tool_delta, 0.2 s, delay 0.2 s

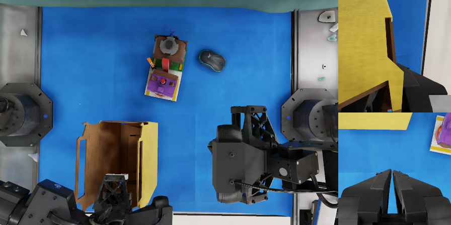R 94 413 -58, -48 88 0, 0 0 100, 0. L -111 515 -210, 2 99 -16, -2 -16 -99, 3. Camera 722, 0 100 2, 100 0 0

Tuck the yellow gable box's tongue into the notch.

R507499498500501500501 L502498510506491499497
